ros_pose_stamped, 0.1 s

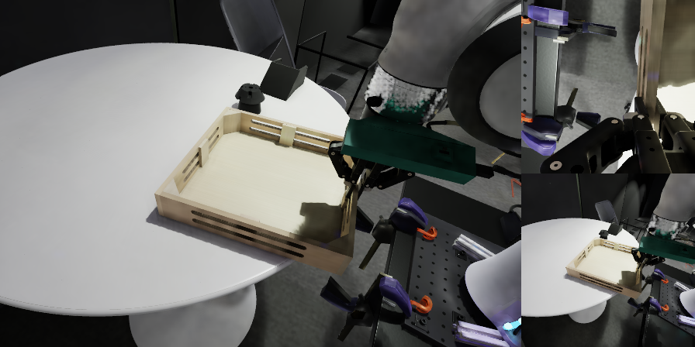R 329 45 42, 1 -4 -100, 99 17 0, 10. Camera 352 425 375, 27 -68 -68, -88 -46 10
pose: {position: {x: 0.3293, y: 0.0453, z: 0.0422}, orientation: {x: 0.644, y: 0.765, z: -0.010, w: 0.016}}
gripper: {position: 0.0101}

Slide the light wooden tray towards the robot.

pose: {position: {x: 0.3202, y: 0.0492, z: 0.0442}, orientation: {x: 0.634, y: 0.773, z: -0.003, w: 0.001}}
gripper: {position: 0.0000}
